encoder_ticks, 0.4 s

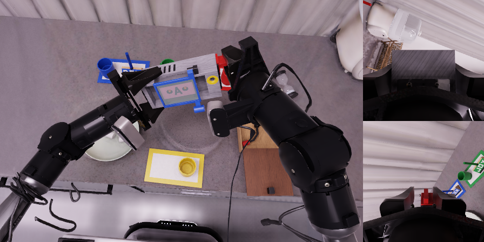R joints 25 88 -108 0 46 -98, 414 -105 398, 86 38 -35, -26 -28 -93, 33. L joints -19 89 -71 68 -38 2, 389 27 334, 58 -81 8, 27 28 92, 70. Camera 152 -26 762, 35 1 -94, 5 -100 1
2332,3054,816,2049,2573,934,33,1829,3058,1244,2826,1610,2073,70

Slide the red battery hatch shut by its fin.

2330,3068,811,2055,2567,935,34,1829,3058,1244,2826,1610,2073,29
